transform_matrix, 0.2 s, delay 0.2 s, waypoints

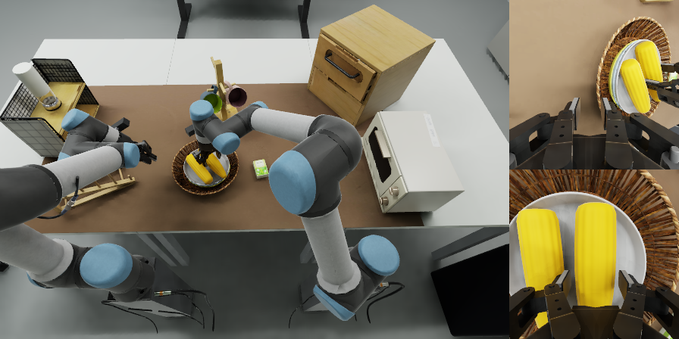R 440 127 72, 0 0 -100, 59 -81 0, 56. L 414 357 127, 4 -55 -83, 6 -83 55, 26. Camera -193 -9 1022, 52 -3 -85, -4 -100 1
right matrix: 0.808 0.589 -0.002 0.440 0.589 -0.808 0.001 0.127 -0.001 -0.002 -1.000 0.072; gripper: 0.056
left matrix: 0.998 0.060 0.037 0.414 0.071 -0.831 -0.551 0.357 -0.002 0.553 -0.833 0.127; gripper: 0.026

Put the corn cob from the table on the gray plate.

right matrix: 0.812 0.583 -0.006 0.440 0.583 -0.812 -0.001 0.127 -0.005 -0.002 -1.000 0.102
left matrix: 0.997 0.063 0.034 0.414 0.071 -0.836 -0.544 0.357 -0.006 0.545 -0.838 0.126
